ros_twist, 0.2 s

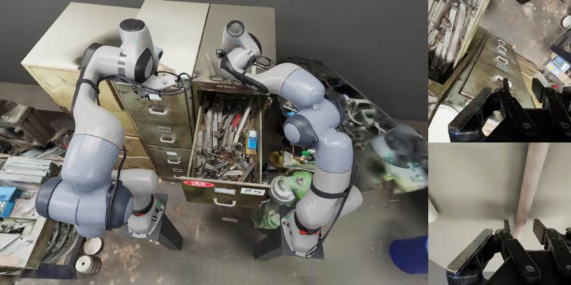R 710 37 1487, 56 6 -83, -11 99 0, 42. L 342 329 1563, 13 8 -99, -53 85 0, 42. Camera -289 12 2278, 51 5 -86, 10 -99 0

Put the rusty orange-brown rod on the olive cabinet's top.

right_twist: {linear: {x: -0.116, y: -0.084, z: 0.141}, angular: {x: 0.00, y: 0.00, z: 0.00}}
right_gripper: {position: 0.042}
left_twist: {linear: {x: 0.000, y: 0.000, z: 0.000}, angular: {x: 0.00, y: 0.00, z: 0.00}}
left_gripper: {position: 0.042}
